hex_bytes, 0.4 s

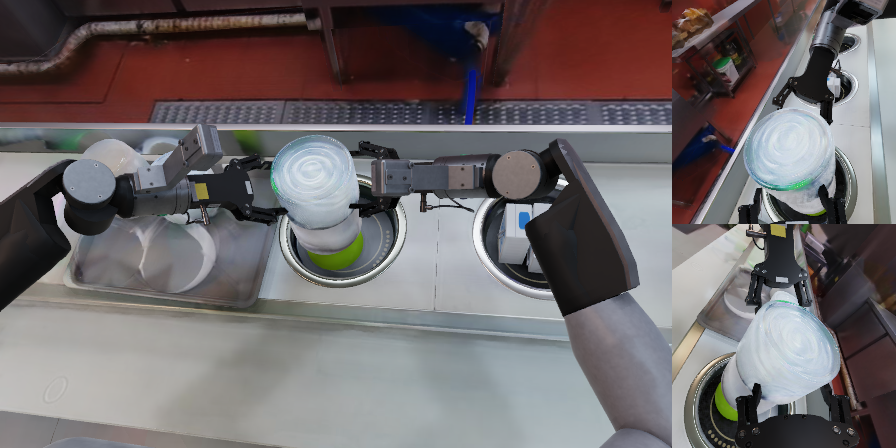R -77 671 441, -86 40 32, 8 -50 86, 70. L -202 661 432, 73 59 34, 23 26 -94, 70. Camera 961, -14 87 48, 99 16 0

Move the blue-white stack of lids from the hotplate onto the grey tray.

8097F88158067EA7FE18F8228258838097EE80B182
